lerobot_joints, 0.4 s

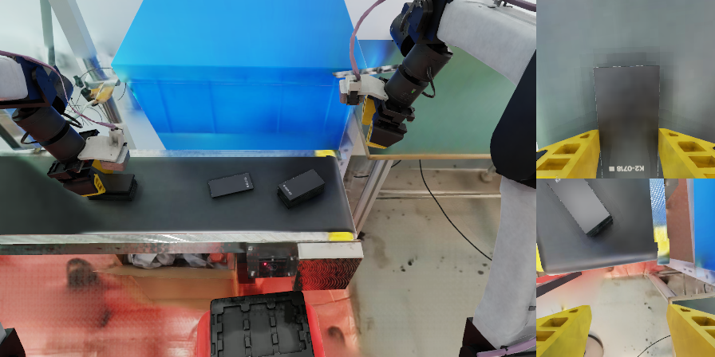R joints 4 123 111 -76 -18 -80, 420 -233 131, 2 31 -95, 99 -11 -2, 59. L joints 5 119 85 -58 17 100, 377 299 41, -1 -29 -96, -100 7 -1, 43. Camera -53 -5 577, 62 -4 -78, -4 -100 3
{"right_j1.pos": 3.6, "right_j2.pos": 122.6, "right_j3.pos": 111.3, "right_j4.pos": -76.4, "right_j5.pos": -17.7, "right_j6.pos": -79.8, "right_grip.pos": 62, "left_j1.pos": 5.3, "left_j2.pos": 118.6, "left_j3.pos": 84.6, "left_j4.pos": -58.1, "left_j5.pos": 16.6, "left_j6.pos": 99.6, "left_grip.pos": 46}

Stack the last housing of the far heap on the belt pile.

{"right_j1.pos": 3.6, "right_j2.pos": 122.6, "right_j3.pos": 111.3, "right_j4.pos": -76.4, "right_j5.pos": -17.7, "right_j6.pos": -79.8, "right_grip.pos": 61, "left_j1.pos": 5.3, "left_j2.pos": 118.9, "left_j3.pos": 84.6, "left_j4.pos": -58.1, "left_j5.pos": 16.2, "left_j6.pos": 99.6, "left_grip.pos": 67}
